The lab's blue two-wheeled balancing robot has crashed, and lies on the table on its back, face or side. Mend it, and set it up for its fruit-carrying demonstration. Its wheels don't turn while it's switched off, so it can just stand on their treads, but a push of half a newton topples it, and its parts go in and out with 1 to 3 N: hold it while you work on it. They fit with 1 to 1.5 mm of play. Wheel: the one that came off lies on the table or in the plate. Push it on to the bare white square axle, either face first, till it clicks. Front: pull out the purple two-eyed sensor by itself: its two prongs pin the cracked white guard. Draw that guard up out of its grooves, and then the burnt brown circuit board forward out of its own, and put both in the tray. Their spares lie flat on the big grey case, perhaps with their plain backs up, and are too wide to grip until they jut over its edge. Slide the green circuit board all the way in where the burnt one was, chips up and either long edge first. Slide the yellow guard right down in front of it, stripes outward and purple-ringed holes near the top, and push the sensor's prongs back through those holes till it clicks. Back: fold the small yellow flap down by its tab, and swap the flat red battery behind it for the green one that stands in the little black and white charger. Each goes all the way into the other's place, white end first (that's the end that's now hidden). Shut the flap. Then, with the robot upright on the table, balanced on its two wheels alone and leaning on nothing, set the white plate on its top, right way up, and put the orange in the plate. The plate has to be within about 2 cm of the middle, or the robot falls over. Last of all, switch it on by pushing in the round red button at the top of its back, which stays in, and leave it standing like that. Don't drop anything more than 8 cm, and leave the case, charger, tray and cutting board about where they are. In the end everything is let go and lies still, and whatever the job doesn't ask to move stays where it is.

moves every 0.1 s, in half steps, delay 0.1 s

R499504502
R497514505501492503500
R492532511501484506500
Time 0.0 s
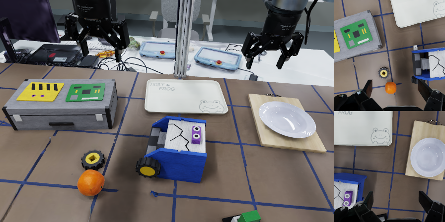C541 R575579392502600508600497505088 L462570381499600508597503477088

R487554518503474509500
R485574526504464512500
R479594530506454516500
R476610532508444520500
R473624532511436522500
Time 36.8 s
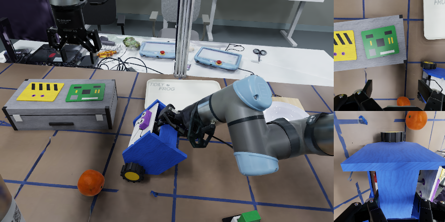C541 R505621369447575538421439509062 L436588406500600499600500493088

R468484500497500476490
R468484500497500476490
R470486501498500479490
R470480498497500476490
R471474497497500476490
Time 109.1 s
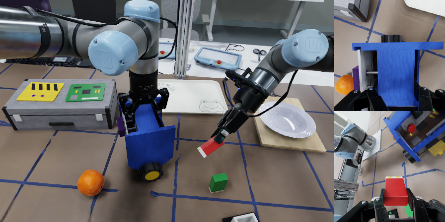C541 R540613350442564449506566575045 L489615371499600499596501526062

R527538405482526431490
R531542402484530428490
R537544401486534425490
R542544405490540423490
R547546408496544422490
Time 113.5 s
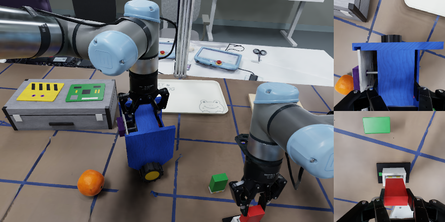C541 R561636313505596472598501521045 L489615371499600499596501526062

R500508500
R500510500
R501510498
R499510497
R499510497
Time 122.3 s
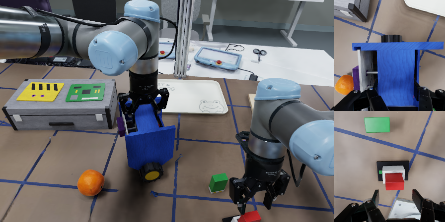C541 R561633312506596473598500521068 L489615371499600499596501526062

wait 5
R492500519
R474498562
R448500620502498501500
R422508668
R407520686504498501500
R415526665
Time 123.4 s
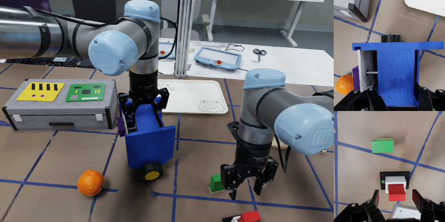C541 R556633324506596473598500521068 L489615371499600499596501526062

R436524616
R460518572
R477510537
R487504518
R494502508
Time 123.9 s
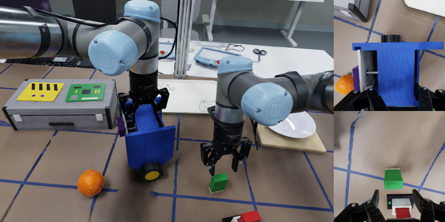C541 R548636341506597475598500522068 L489615371499600499596501526062

R498500503
hold
hold
hold
hold
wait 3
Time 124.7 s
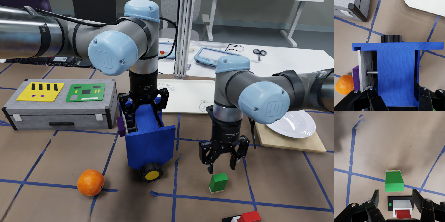C541 R547636342506597475598500522068 L489615371499600499596501526062

hold
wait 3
R499520502
R499558502
R499576502
R499568502
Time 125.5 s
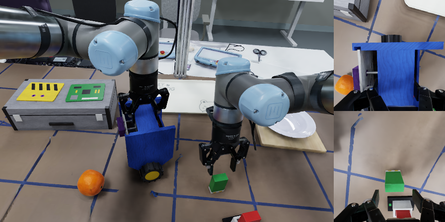C541 R547638342506597475598500522068 L489615371499600499596501526062

R500548500
R500528500
R500516500
R500508500
R500506500
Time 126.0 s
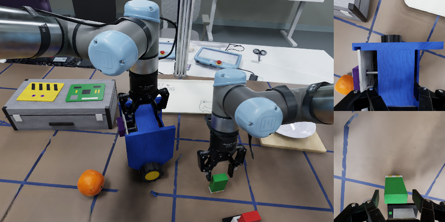C541 R547645342506597475598500522068 L489615371499600499596501526062

hold
hold
hold
hold
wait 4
R500498500500500500460
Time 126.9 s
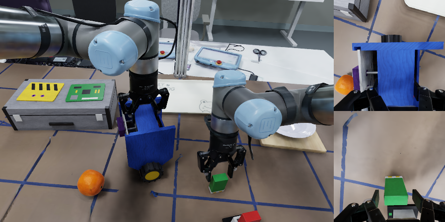C541 R547646342506597475598500522068 L489615371499600499596501526062

R500498500500500500460
R499498502500500500460
hold
R499498502500500500460
R499498502500500500460
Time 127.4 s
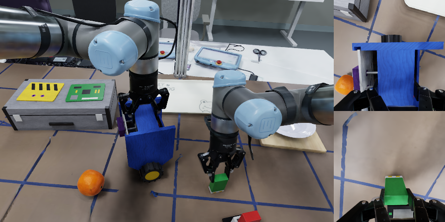C541 R547646342506597475598500522045 L489615371499600499596501526062

R499500502500500500460
R500500500500500500460
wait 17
R499500502
R496498502498496503490
R493496503494490508490
R488494504491484513490
R485490504488478521490
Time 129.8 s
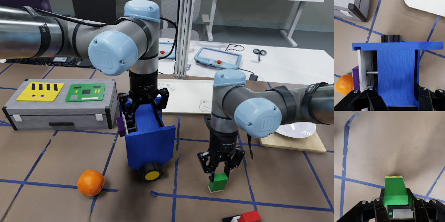C541 R547646342505596474597501524045 L489615371499600499596501526062

R481486506485472526490
R477482508482466533490
R475478512480460540490
R470472516481456545490
R467466519482454551490
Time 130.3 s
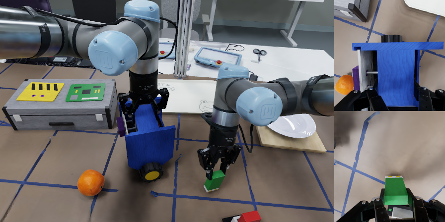C541 R544643343496594466591517538045 L489615371499600499596501526062

R465460522483452556490
R465454527484450562490
R464450531488450567490
R463444535491452572490
R464438541496454575490
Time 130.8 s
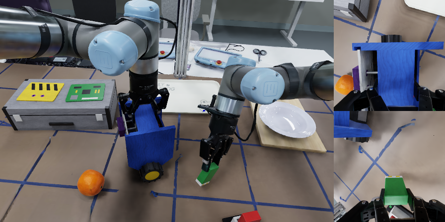C541 R538637346479587455569546556045 L489615371499600499596501526062

R465434546501458576490
R467430550505460577490
R470428554508464576490
R473428557514468575490
R478428560516472572490
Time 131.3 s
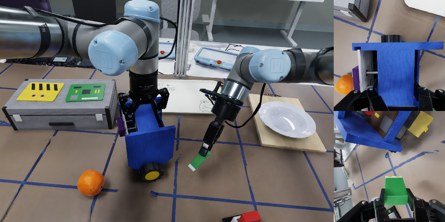C541 R533628352458574448533566568045 L489615371499600499596501526062

R481430562520476570490
R484432562520482565490
R487436561521484561490
R489442558521488554490
R492448553521492546490
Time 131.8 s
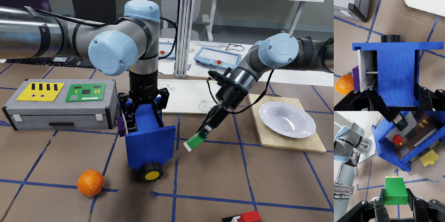C541 R530617361440561448500565576045 L489615371499600499596501526062

R495456545519494540490
R498464538516496530490
R499474529511498522490
R501484520507498515490
R501492513504500508490
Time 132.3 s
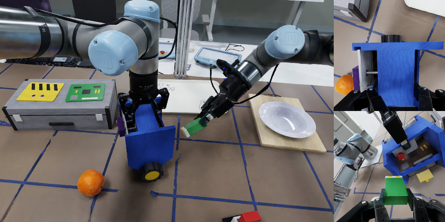C541 R530611368431553451485556582045 L489615371499600499596501526062

R500496507
R501498503
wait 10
R498504503501498503490
R493518510505498511490
R487538518512498521490
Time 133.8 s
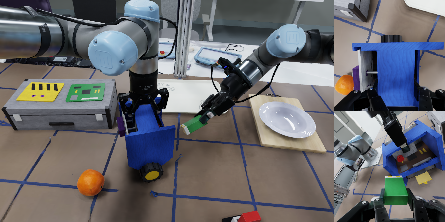C541 R530611369430552452484554582045 L489615371499600499596501526062

R481562531522498535490
R475584539531498546490
R474600545538498553490
R471612548545500558490
R474616548549504559490
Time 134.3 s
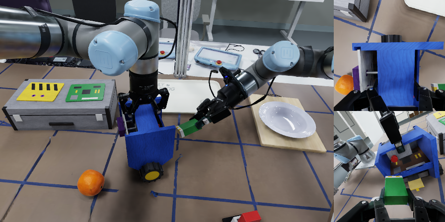C541 R527620373421544456474540588045 L489615371499600499596501526062

R476614544552506555490
R480604540549510549490
R484590533543510540490
R490568525533508530490
R494546515522506520490
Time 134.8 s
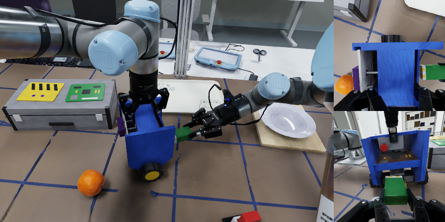C541 R523635379410530468469509595045 L489615371499600499596501526062

R497528508514504512490
R499516504505502506490
R501508503
R501506503
R499504502
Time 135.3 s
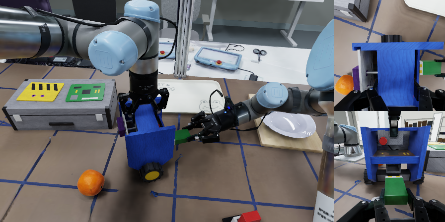C541 R523640381408526472471500596045 L489615371499600499596501526062

hold
hold
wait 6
R489500495
R479500492
R476500493
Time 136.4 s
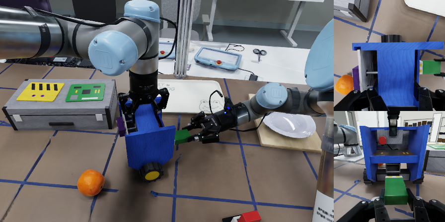C541 R522640381408526472471500596045 L489615371499600499596501526062

R470502491
R464500489503502499490
R470500491
R465500490
R464500489
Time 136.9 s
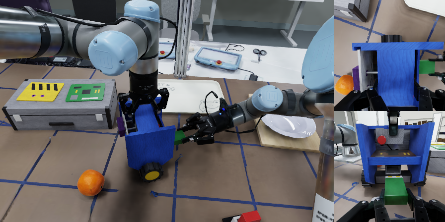C541 R517641379408526473472500596045 L489615371499600499596501526062

R467500492
R467500492
R467500492
R471500492
R472500491
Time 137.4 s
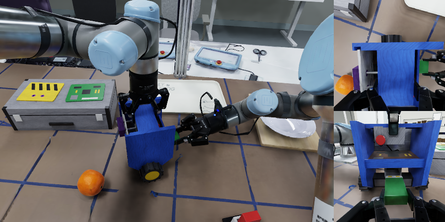C541 R513641378407527473472500596045 L489615371499600499596501526062

R472500491
R474498492
R476498493
R479498492
R480498494
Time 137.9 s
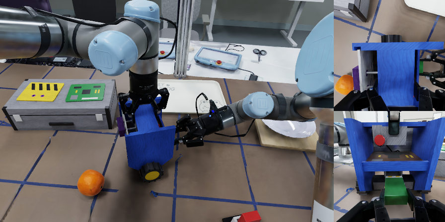C541 R509641377407527473472500596045 L489615371499600499596501526062

R482498495
R483498493
R485498494
R486498495
R486498495
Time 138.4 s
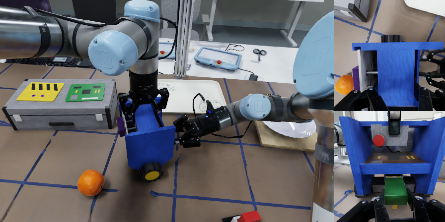C541 R506641376407527473472500596045 L489615371499600499596501526062

R488498496
R488498496
R491498496
R492498497
R492498497
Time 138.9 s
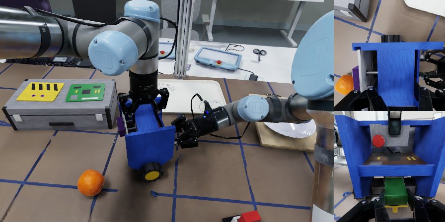C541 R504641376407527473472500596045 L489615371499600499596501526062

R492498497
R492498497
R491498496
R491498496
R489498495
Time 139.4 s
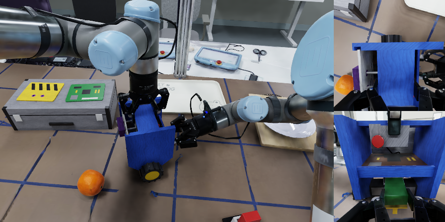C541 R503641376407527473472500596045 L489615371499600499596501526062

R490500493
R487500494
R490500493 L502502497
R492500494 L504502498
R493500495
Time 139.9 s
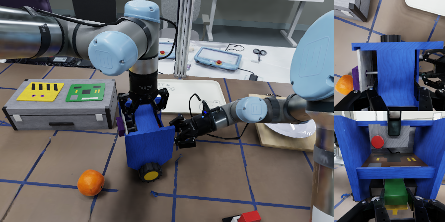C541 R502641376407527473472499596045 L489615371499600499596501526062

R495500494
hold
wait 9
R492500497499500502490
R483500496
R479500495499500504490
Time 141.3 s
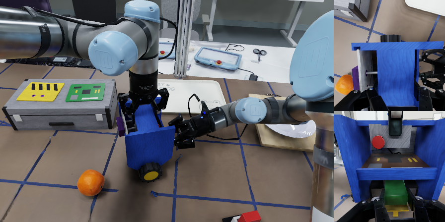C541 R501641375407526473472499596045 L489615371499600499596501526062

R476500493
R476502493
R477502494
R479502495
R480502494
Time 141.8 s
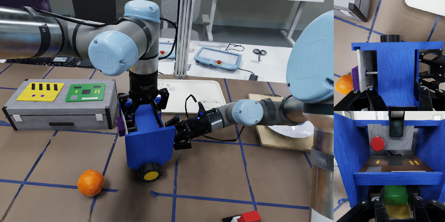C541 R498641374407525473472499596045 L489615371499600499596501526062

R482502495
R483502496
R485502497
R485502497
R488502496
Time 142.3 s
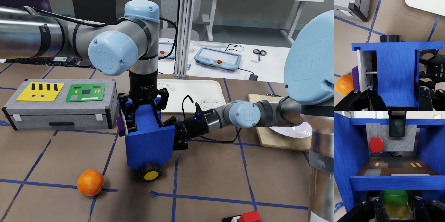C541 R495641373407525473472499596045 L489615371499600499596501526062

R490502498
R491502499
R491502499
R491502499
R491502499
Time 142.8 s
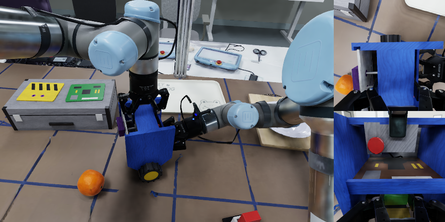C541 R494640373407525473472499596045 L489615371499600499596501526062

R491502499
R492502497
R492502497
R494502498
R493502500
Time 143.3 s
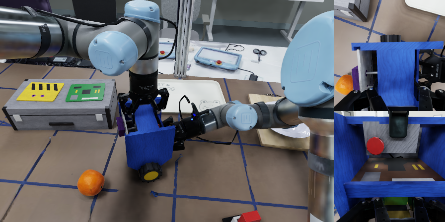C541 R493640372407525473472499596045 L489615371499600499596501526062

R491502499
R491502499
R494502498
R496502499
R496502499
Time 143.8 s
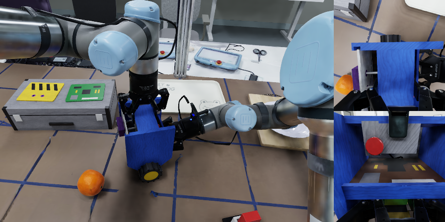C541 R492641372407525473472499596045 L489615371499600499596501526062

R496502499
R496502499
R496500499
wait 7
R497500498499500502514
R497500498499500502511
R497500498499500502511
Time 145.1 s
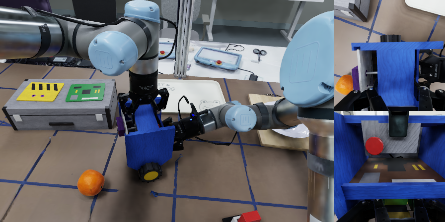C541 R492641372407525473472499596045 L489615371499600499596501526062

R496500499500500500511
R498502499500498500507
hold
hold
hold
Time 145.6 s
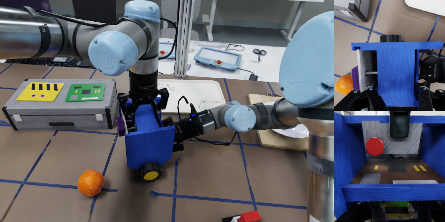C541 R491641372407525473472499596056 L489615371499600499596501526062

hold
hold
hold
hold
R512500504
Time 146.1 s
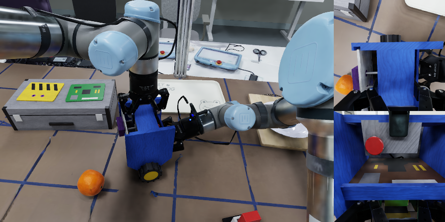C541 R491641372407525472471499596056 L489615371499600499596501526062

R524500507
R526500508
R535500512
R538500512
R535498512
R538498512
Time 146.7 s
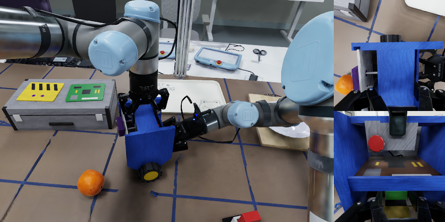C541 R495641373407525472471499596056 L489615371499600499596501526062

R540498513
R535498512
R537500513501502496470
R540504513502502494470
R534504511502502494470
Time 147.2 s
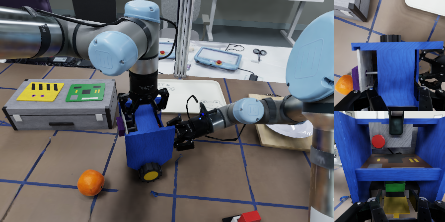C541 R501642375407525472471499596056 L489615371499600499596501526062

R536510511504502488490
R536514511504500483486
R532514510504500483500
R534518511504500481500
R535520510504500481500
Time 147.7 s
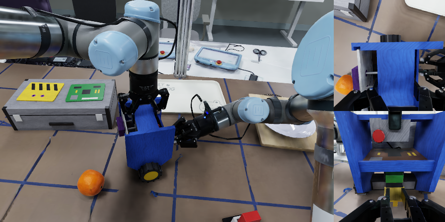C541 R506643376409531473471500596026 L489615371499600499596501526062

R530518509504500483500
R524526507504500488500
R517532504502502490500
R510530502502502494500
R504536501
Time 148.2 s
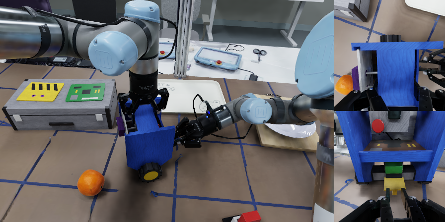C541 R510647378412539474471500596026 L489615371499600499596501526062

R501540498
R500536500
R489530495
R479524492
R477516491
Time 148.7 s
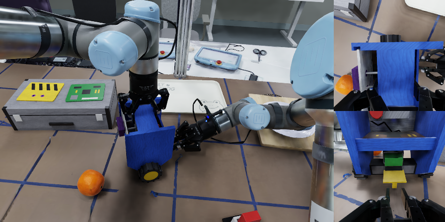C541 R510652378412540474472500596026 L489615371499600499596501526062

R471506489
R466496489
R472482491
R480470494
R489468495
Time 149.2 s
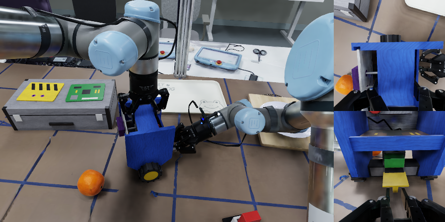C541 R505653376412540474472501596026 L489615371499600499596501526062

R491462496
R491458496
R491462496
R485462494
R480464494
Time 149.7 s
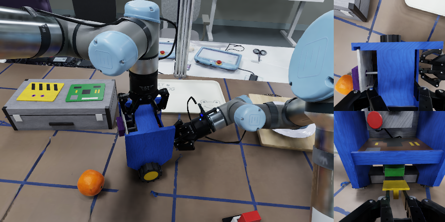C541 R504648376412540474472500596026 L489615371499600499596501526062

R480468494
R482476495
R486482495
R488488496
R491490496
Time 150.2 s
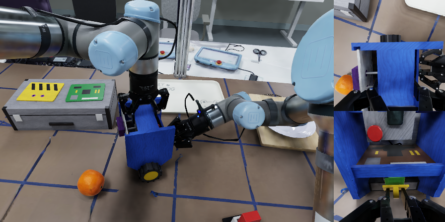C541 R501644375412540474472501596026 L489615371499600499596501526062

R491492496
R491492496
R491494496
R492494497
R492494497
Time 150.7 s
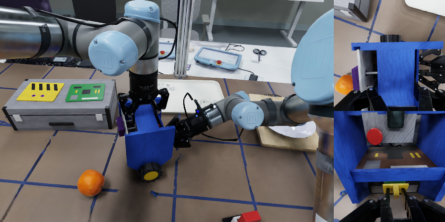C541 R500643375412540474472501596026 L489615371499600499596501526062

R492494497
R492494497
R492494497
R492492497
R494494498
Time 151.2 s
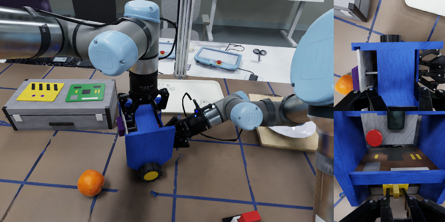C541 R499643374412540474472501596026 L489615371499600499596501526062

R494494498
R497496498
R497496498
R497496498
R497496498
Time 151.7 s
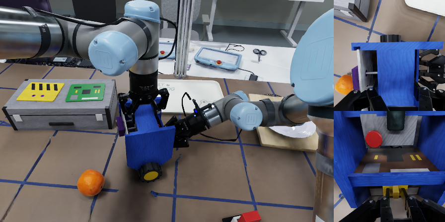C541 R498643374412540474472501596026 L489615371499600499596501526062

R497496498
R497496498
R497496498
R497496498
R497496498
R497496498
R497496498
R524498507
R574498523
R602498529
R594496529
R568496521
R541496511
R520496506
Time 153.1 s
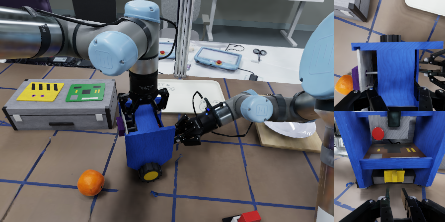C541 R509643377412540474472501596026 L489615371499600499596501526062

R509496504
R505496503
R503496502
hold
hold
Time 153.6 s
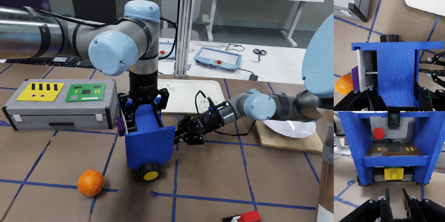C541 R511643378412540474472501596026 L489615371499600499596501526062

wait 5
R501480491
R508430471499498497500
R515368440501498496500
R523318407501498491500
R527302387501500491500
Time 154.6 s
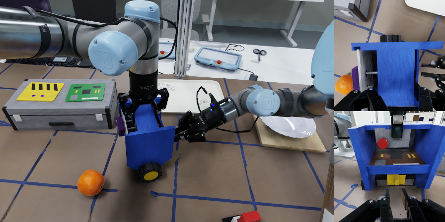C541 R512635375412541474472500596026 L489615371499600499596501526062

R523328394503500492500
R517380419
R509428448
R506464470
R503484485
